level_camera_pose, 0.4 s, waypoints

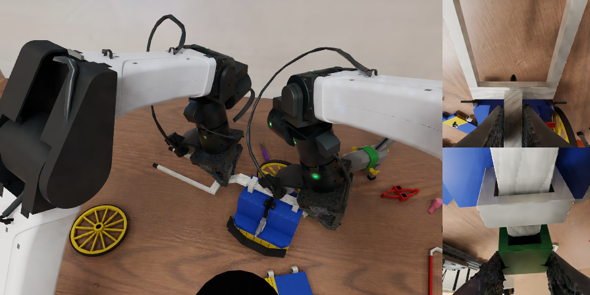R 211 447 277, 40 90 -19, 45 -2 89, 34. L 21 470 376, 21 97 -11, 46 0 89, 14. Camera 567, 2 71 70, 100 -3 0
R553612319540590481545498589034 L505618344521597489546500589014

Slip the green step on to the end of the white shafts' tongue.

R552612320540590481545499589018 L506617344522597488547501589000
